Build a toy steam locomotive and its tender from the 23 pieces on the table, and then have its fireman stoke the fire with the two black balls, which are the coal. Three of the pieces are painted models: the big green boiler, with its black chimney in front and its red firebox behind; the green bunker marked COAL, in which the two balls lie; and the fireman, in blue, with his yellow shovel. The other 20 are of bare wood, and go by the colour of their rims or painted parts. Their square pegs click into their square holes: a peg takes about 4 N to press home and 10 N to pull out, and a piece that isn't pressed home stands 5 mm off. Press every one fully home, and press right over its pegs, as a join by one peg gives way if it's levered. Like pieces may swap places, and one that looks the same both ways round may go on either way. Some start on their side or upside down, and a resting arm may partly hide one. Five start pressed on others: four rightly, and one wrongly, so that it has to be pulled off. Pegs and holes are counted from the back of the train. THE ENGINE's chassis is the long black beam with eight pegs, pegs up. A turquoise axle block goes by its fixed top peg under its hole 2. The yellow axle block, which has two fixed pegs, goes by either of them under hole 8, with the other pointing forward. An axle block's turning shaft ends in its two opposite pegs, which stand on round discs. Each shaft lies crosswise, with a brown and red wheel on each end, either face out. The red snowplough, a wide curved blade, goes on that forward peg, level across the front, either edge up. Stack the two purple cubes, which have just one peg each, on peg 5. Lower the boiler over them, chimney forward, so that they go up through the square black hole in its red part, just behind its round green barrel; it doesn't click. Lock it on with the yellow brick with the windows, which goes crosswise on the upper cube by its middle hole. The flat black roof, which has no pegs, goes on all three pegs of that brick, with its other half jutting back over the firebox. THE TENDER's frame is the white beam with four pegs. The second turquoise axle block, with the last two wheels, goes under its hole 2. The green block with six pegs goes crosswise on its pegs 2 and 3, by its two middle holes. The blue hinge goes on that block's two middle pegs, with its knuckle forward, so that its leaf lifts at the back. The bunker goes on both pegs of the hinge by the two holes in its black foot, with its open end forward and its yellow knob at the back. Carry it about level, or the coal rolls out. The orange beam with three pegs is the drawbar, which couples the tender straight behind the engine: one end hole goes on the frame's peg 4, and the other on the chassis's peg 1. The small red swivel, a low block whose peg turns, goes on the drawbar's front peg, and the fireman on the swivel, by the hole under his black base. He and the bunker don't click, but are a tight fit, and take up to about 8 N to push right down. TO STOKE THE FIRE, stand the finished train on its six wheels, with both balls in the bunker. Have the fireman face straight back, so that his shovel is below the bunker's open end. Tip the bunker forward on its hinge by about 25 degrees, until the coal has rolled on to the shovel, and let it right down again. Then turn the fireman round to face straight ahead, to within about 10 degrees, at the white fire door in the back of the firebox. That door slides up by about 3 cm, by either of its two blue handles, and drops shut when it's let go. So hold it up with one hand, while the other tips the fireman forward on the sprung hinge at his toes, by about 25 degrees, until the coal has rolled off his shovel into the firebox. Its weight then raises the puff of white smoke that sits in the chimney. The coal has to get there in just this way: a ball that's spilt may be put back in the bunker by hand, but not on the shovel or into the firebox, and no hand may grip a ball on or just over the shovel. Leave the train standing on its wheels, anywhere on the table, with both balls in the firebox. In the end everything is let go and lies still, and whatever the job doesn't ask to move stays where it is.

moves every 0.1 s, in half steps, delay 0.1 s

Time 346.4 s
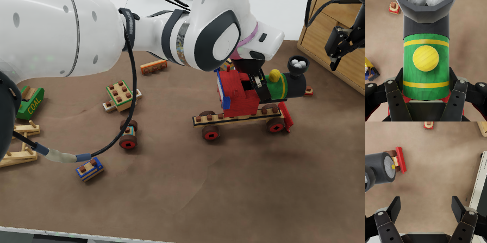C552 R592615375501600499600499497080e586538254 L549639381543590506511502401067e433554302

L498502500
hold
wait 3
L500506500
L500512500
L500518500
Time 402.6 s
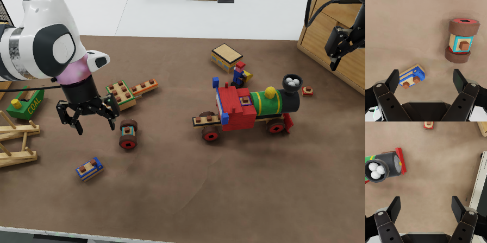C552 R592616375501600499600499497080e586538254 L437656361509597477599493512086e411538271

L471496420492446501500
L475494428490448503500
L480494436490448503500
L488492457494462501500
L493494467492462501500
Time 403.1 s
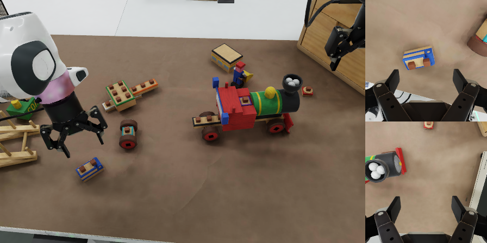C552 R592616375501600499600499497080e586538254 L432657348515595474590497543086e413537259

L493496470490460501500
L498504478492468499500
L499508488496480498500
L503510494498488498500
L504512502502494498500
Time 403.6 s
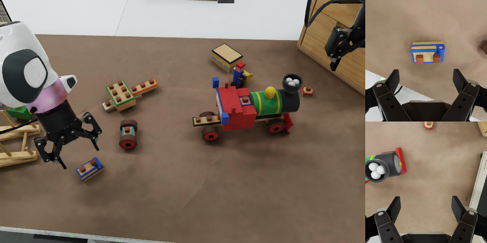C552 R592616375501600499600499497080e586538254 L430658343518594472581502559086e414538256

L505514506
L505516510
L507516513504496498500
L507512515504498498500
L508510517504498498500
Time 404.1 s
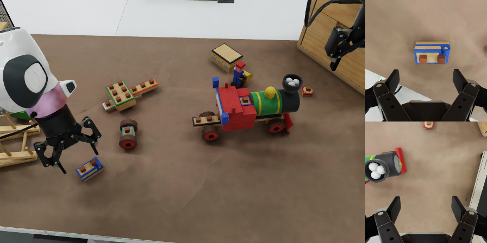C552 R592616375501600499600499497080e586538254 L429661341519594471580503560086e414537256

L508506517506498497500
L508506517506498497500
L508504517506498497500
L508504517506498497500
L507504513
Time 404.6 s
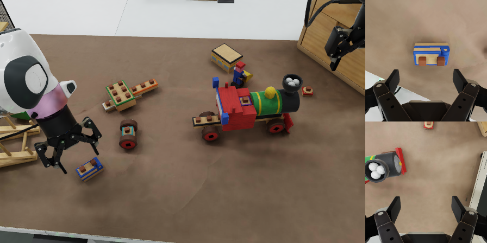C552 R592616375501600499600499497080e586538254 L430661342519594472579502561086e414537257

L507502507
L506502503
L504500502
hold
hold
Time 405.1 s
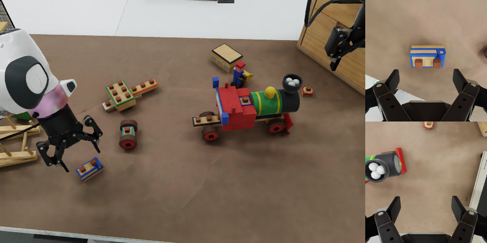C552 R592616375501600499600499497080e586538254 L430662343520594473579501561086e413537257

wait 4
L500518500
L500534500
L500534500
L502540498
L502540498
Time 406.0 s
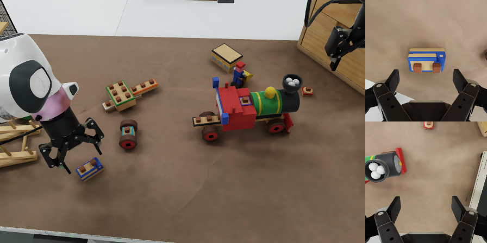C552 R592616375501600499600499497080e586538254 L430665343520594474579501561086e413537259

L502538498
L500536498
L500530498
L500524498
L500520498
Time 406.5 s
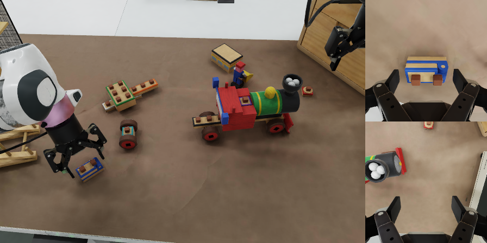C552 R592616375501600499600499497080e586538254 L430671343520594473579501562086e412537264

L500518498
L500518498
L500518498
L500514496
L500510496
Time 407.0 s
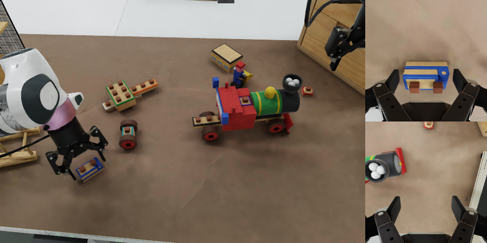C552 R592616375501600499600499497080e586538254 L431674343520594473579501562086e411537267

L500506496
L500504498
hold
hold
hold
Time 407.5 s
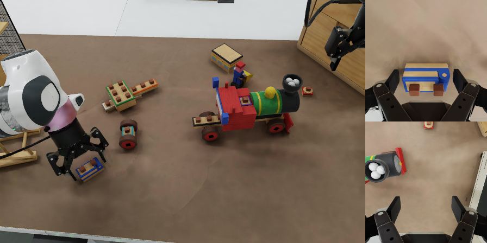C552 R592616375501600499600499497080e586538254 L431675343520594473579501561086e411537267

hold
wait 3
L500496500
L502494500
L502494500500500500460
L500494500500500500460
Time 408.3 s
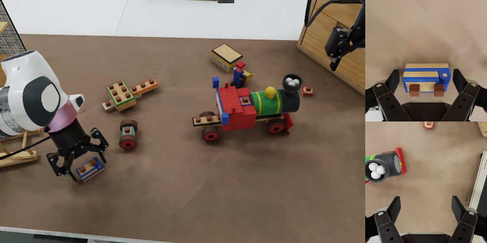C552 R592616375501600499600499497080e586538254 L431675343520594473579500561085e411537267

L500494500500500500460
L500494500500500500460
L500494500500500500460
L500494500500500500460
L500494500500500500460
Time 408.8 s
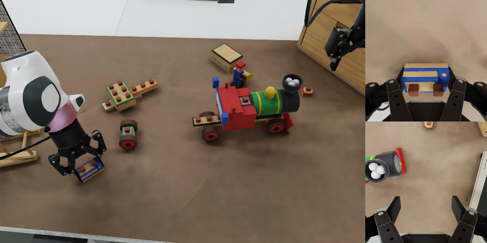C552 R592616375501600499600499497080e586538254 L431675343520594473579500561064e411537267

L500494500
L500494500
L500496498
hold
hold
hold
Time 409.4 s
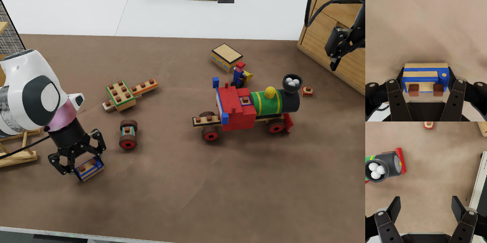C552 R592616375501600499600499497080e586538254 L431674343520594474579500561064e411537267

hold
hold
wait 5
L501460506
L501420510
L508400547500504500490
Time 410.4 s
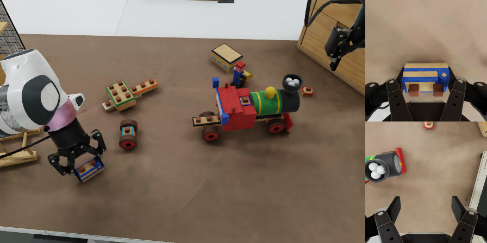C552 R592616375501600499600499497080e586538254 L431673343520594472580501560064e412537266

L512394583502506502490
L513420601500506502490
L508450608496504504490
L506474610494502505490
L502498584492500505490
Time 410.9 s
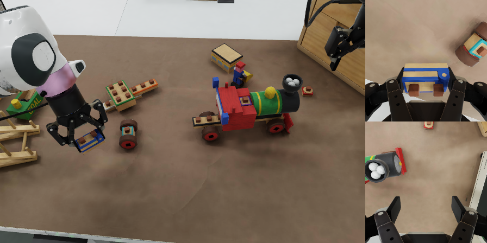C552 R592616375501600499600499497080e586538254 L435655355520595475583497556064e412537265

L504506586490500503490
L506508592492500505490
L508502604492500505490
L506504584494500505490
L508508588494500505490
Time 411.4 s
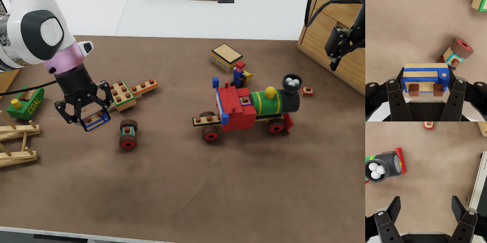C552 R592615375501600499600499497080e586538254 L437652369520594473584497554064e408539278

L511510593494500505490
L514510605495500507490
L510514585495500507490
L510518591495500507490
L511520595495500507490
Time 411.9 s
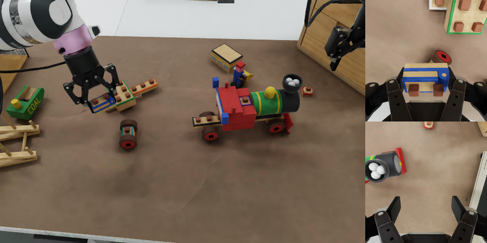C552 R592615375501600499600499497080e586538254 L440650382520594473585497552064e406542291

L514520609495500507490
L508520590494500505490
L508528590494500505490
L506532588495500507490
L504532586495500507490
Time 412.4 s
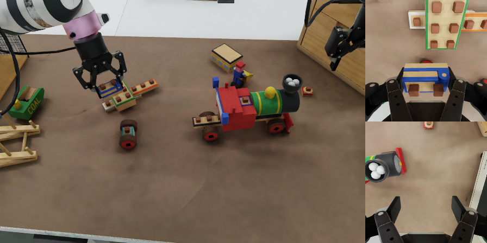C552 R592615375501600499600499497080e586538254 L443649395519594471587497549064e404548303

L504532582495500507490
L501532574497500506490
L497532556497498508490
L494540543497496508490
L491544531497496508490
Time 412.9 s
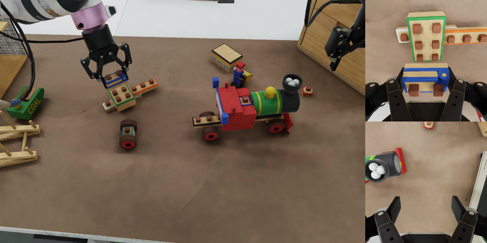C552 R592615375501600499600499497080e586538254 L446650404519593470588497547064e404555312

L488548523497496508490
L486548521499496508490
L486548521499496508490
L488548521501496508490
L488548523501496508490
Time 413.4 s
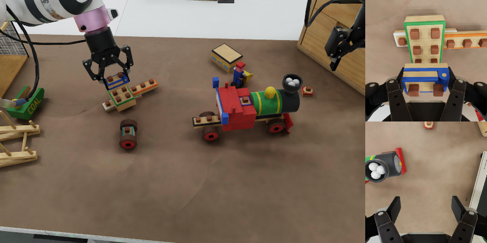C552 R592615375501600499600499497080e586538254 L446653405519593468588498547064e404557315

L488544523501496508490
L488540525503496508490
L488536525503496508490
L490534525503496508490
L490532527503496508490
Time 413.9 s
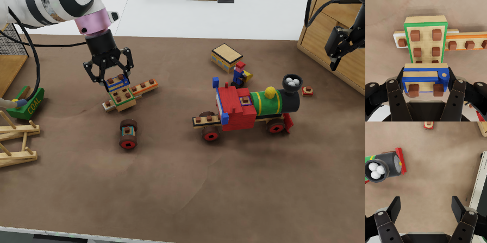C552 R592615375501600499600499497080e586538254 L446655405519593467588499547064e404558316

L490534525503496508490
L492530525503496506490
L498524518502496504490
L499512510
L500502504
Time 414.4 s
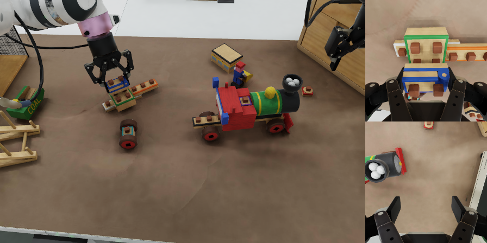C552 R592615375501600499600499497080e586538254 L444659407516593468588501548064e404560318

L498494500
L498492498
L498494496
L497496494
L497496492
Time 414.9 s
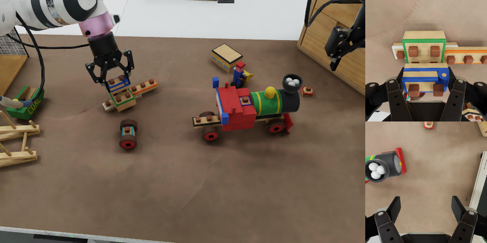C552 R592615375501600499600499497080e586538254 L444659409516594469587501549064e404560318

L497496492
L497496492
L497496492
L497498492
L497500492
L497500492
L499502494
hold
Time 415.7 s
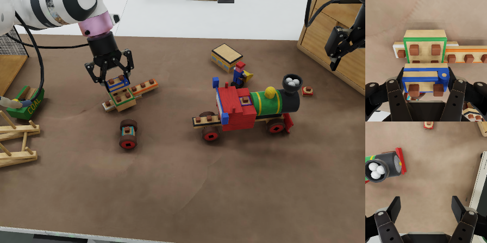C552 R592615375501600499600499497080e586538254 L444659408516594469587501549064e404560318

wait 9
L500502502
L500504502502502498490
L500506502
L500506502
L500508502
L500508502
L500508502
L500508504
L498508504
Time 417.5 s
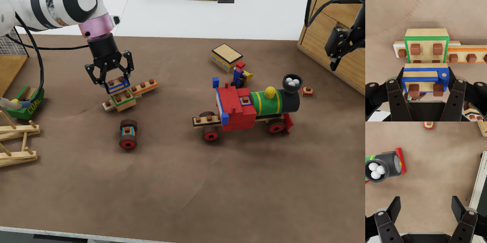C552 R592615375501600499600499497080e586538254 L444659407516594469587501548064e404560318

L498508504
L500508504
L500508504
L500508504
L500510504
L500510504
L500510502
L500510500
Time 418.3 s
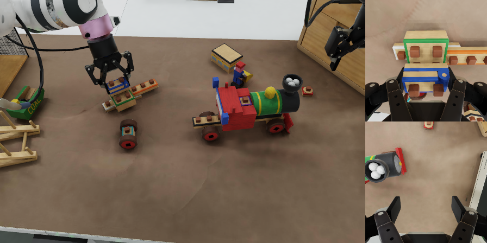C552 R592615375501600499600499497080e586538254 L444660408516594470587501548064e404560318

L500508500
L500506500
L500504500
hold
hold
hold
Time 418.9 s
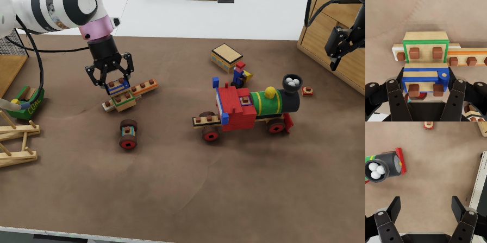C552 R592615375501600499600499497080e586538254 L444661408516594470588500548064e404560318

hold
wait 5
L500514502500498500490
L498526502502498502490
L496534504
L495542507504498504490
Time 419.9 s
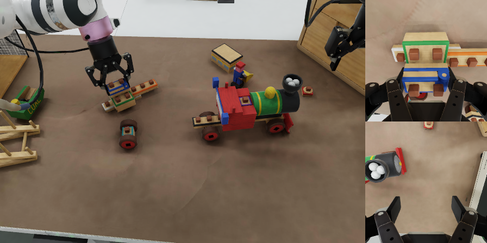C552 R592615375501600499600499497080e586538254 L444662408516594470588500548064e404560318

L495548509504498504490
L493554509507500505490
L493550509505500506490
L493550509505500506490
L493550509505500506490
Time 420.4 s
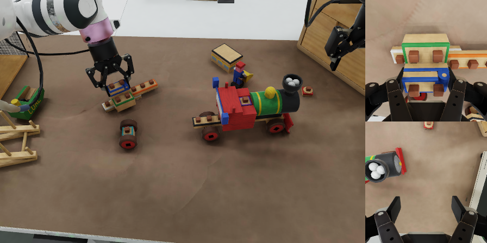C552 R592615375501600499600499497080e586538254 L444663408516594471588500548064e404559318

L493550509505500506490
L493550509505500506490
L496532504502500504490
L498514500498500502490
L498514500
L498514500
L498514500
L498514500
L498514500
L498514500
L498514500
L498514500
L498514500
L498514500
L498514500
L498514500
L498514500
L498506498
L500498498500500500490
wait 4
L500498498500500500514
L500498498500500500514
L500498498500500500514
L500498498500500500508
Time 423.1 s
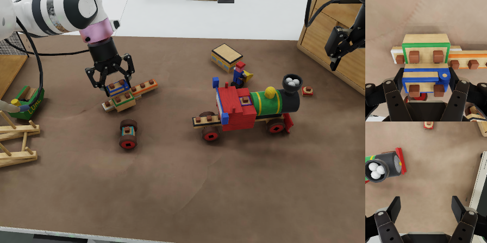C552 R592615375501600499600499497080e586538254 L444663407516594471588500548074e404559318

L504494500
L506494501
L504494502
L502494502
L500494502
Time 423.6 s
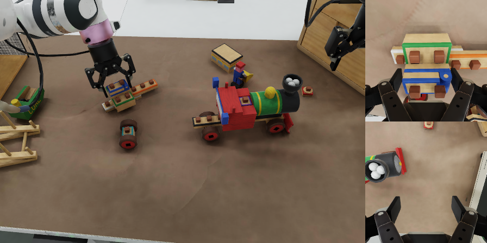C552 R592615375501600499600499497080e586538254 L444664407516594470588500548078e404559318

L498494502
L498494502
L498496502
hold
hold
hold
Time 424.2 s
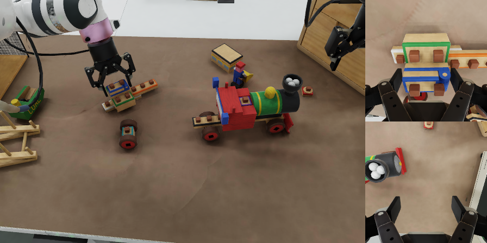C552 R592615375501600499600499497080e586538254 L444663407516594471588500548078e404559318

hold
L502500498489500495500
L504500496481500490500
L503502492473500486500
L504506496466500483500
L502510500475502486500
L503514506483502490500
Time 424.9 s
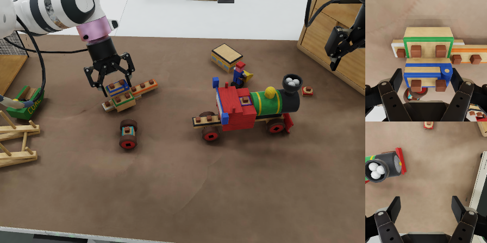C552 R592615375501600499600499497080e586538254 L444662406521590462587500549078e403562320

L503510506489502493500
L502504502492502497500
L502498498494502497500
L502498498494502499500
L502500498496502498460
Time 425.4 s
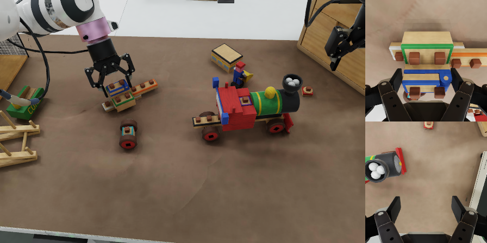C552 R592615375501600499600499497080e586538254 L444663406524588458587500549078e402566324

L502504500496502498460
L500504500498500498460
L500504500498500500460
L500504500500500500460
L500504500500500500460
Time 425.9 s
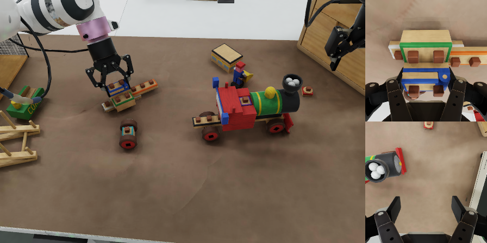C552 R592615375501600499600499497080e586538254 L444663406524587456587500548064e402568325

L500504500
L500504500
L500506498
L500506498
L500506498
L500506498
L500506498
L500506498
L500504500
L500504500
L500504500
L500504500
L500504500
L500504500
L500504500
L500504500
L500504500
L500464496500502500490
L501424494500504500490
L511394465500516500490
L518366436500526502490
L520372416502530504490
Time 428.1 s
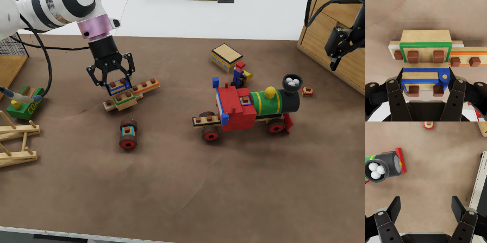C552 R592615375501600499600499497080e586538254 L447659404524586454589499545064e403566324

L517388404504528504490
L512414394503526506490
L500438416503520506490
L500452414501518506490
L506458409502520504490
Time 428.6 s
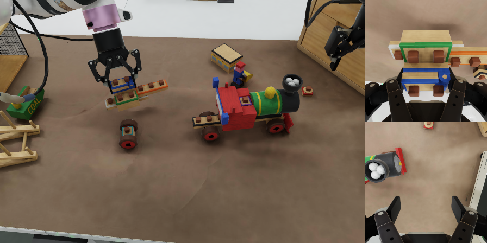C552 R592615375501600499600499497080e586538254 L453646391517586452595499531064e405557315

L511460401502522504490
L509460421504516502490
L509464427504518502490
L508470435506520499490
L508474439506520499490
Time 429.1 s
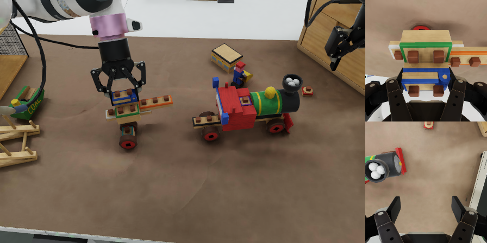C552 R592615375501600499600499497080e586538254 L456644378509585448598501519064e408551308

L509478445506518499490
L504476457508514499490
L500484474508508499490
L495488486508504499490
L491492495508502499490
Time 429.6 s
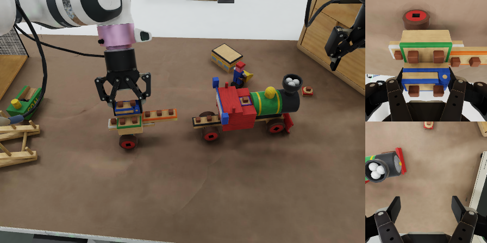C552 R592615375501600499600499497080e586538254 L459646370504585447600501509064e409549303

L492494497508500499490
L492494499508500499490
L492492501506500501490
L492490501506500501490
L492484503506500501490
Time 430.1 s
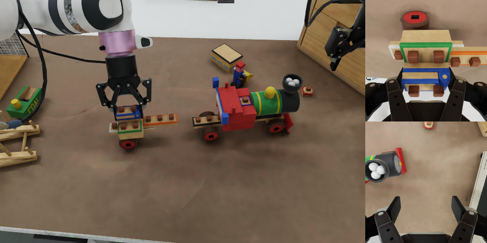C552 R592615375501600499600499497080e586538254 L459649368504585448600500508064e409548303

L492482505506500501490
L493480507506500499490
L493480507506500499490
L493480507506500499490
L493480507506500499490
L492480505506500501490
L494480503
L498484498
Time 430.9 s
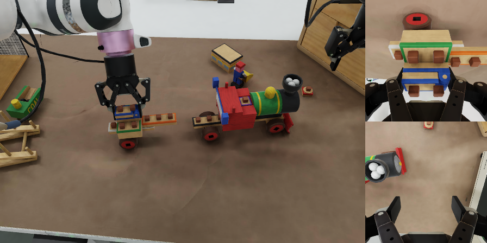C552 R592615375501600499600499497080e586538254 L458649369504586449600500508064e409548302

L502492496
L501498494
L501504494
L500504496
L500504500
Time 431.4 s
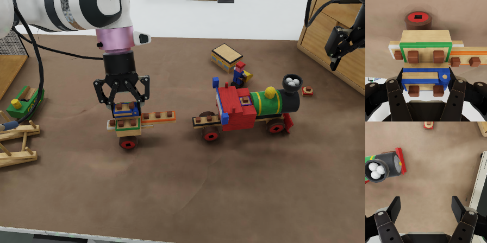C552 R592615375501600499600499497080e586538254 L458647369503587451600501508064e410547300

hold
L504500502
L504500502
L504500502
L504500502
L504500502
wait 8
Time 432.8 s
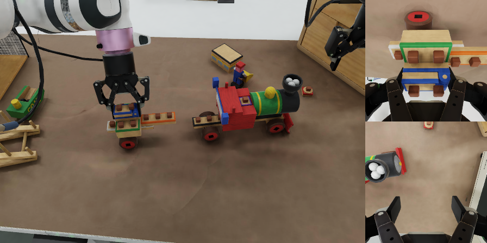C552 R592615375501600499600499497080e586538254 L458647369503587450600501508064e410547300

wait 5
L498504498
L498508498
L496512498
L496514498502500500490
L496512498
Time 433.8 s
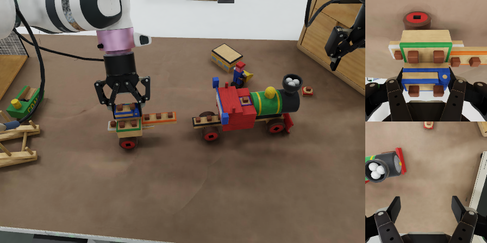C552 R592615375501600499600499497080e586538254 L458648369504586450600500508064e410547301

L496510500
L496508500
L496508500
L496508500
L496508500
L496508500
L496506498
L496502496
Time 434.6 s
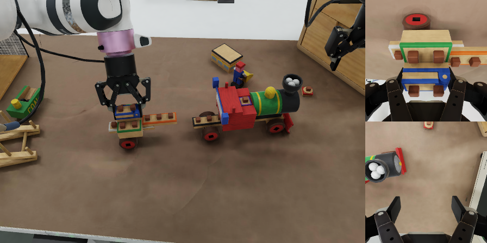C552 R592615375501600499600499497080e586538254 L458649369504587450600500508064e410547301

L496500496
L496496496
L496496498
L496494498
L498496498
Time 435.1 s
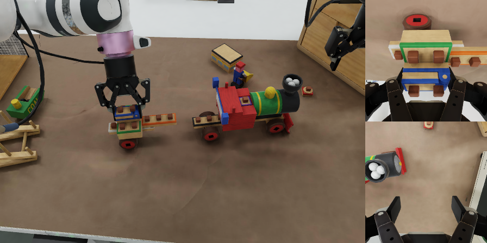C552 R592615375501600499600499497080e586538254 L458649369504587450600500508064e410547301

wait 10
L502500504
L502500504
L502500504
L502500504
L502500504
L502500504
L502500504
L502500504
L502500504
L502500504
hold
